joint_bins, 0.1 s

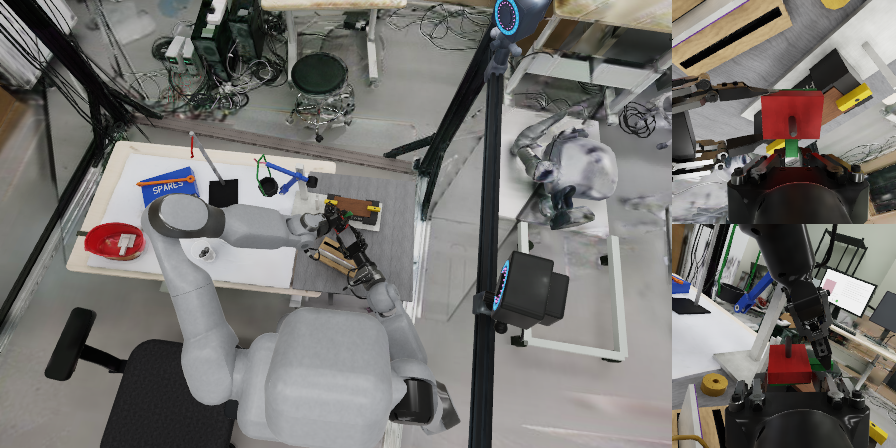R joints -74 66 10 116 -10 -14 -11, 485 -29 150, 83 51 -22, 56 -72 41, 52. L joints -53 -67 108 -109 66 -1 22, 534 -47 174, 54 -47 -70, 73 67 11, 16. Camera 62 -32 1294, 36 2 -93, 10 -99 1

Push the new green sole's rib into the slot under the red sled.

128 128 128 128 128 128 128 30 128 128 128 127 128 129 128 0
